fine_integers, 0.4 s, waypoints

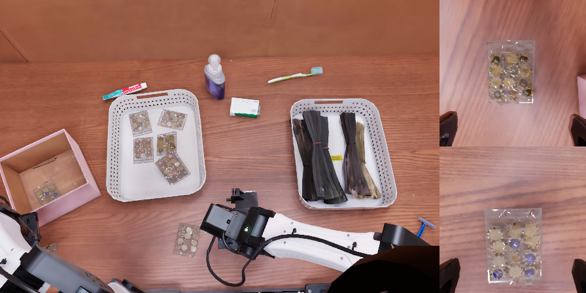R 163 -7 61, 25 -1 -97, 3 -100 2, 82. L 128 496 94, -8 21 -98, 95 32 -1, 82. Camera 6 58 896, 42 -1 -91, -3 -100 0
16273,-734,6127,31043,443,3875,8188,12825,49570,9371,-17286,-23945,-1828,8232

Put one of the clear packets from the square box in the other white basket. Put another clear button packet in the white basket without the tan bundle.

16274,-732,6153,31037,456,3850,8272,11554,51247,5816,-16747,-24056,-1697,8252
